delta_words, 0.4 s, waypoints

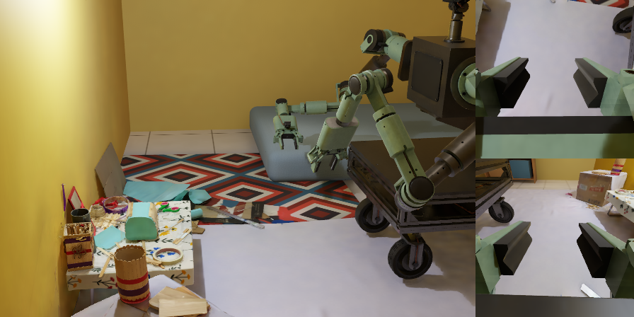R 213 736 2165, 4 31 -95, -100 0 -4, 48. L 260 597 1564, -15 86 48, 95 0 30, 47. Base. Head 0 34. Camera 876, 0 34 94, 100 0 0

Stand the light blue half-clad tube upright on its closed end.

R down 1 near 1 tipaway 0 open 2 L left 1 down 1 tipaway 0 open 2 B520503500
